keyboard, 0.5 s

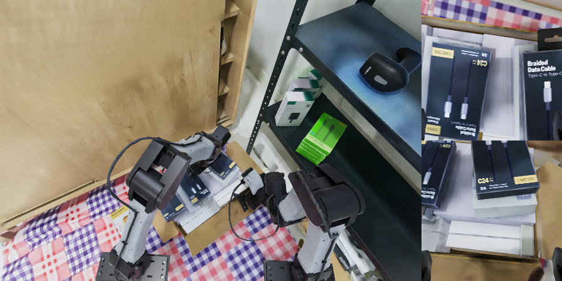R 145 890 293, -48 69 54, 74 -1 67, 97. L -30 874 382, -20 96 21, 72 0 69, 98. Camera 1226, 2 87 49, 100 -2 0

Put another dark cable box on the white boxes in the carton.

R> d1 w2 L> d47 f3 w32 q3
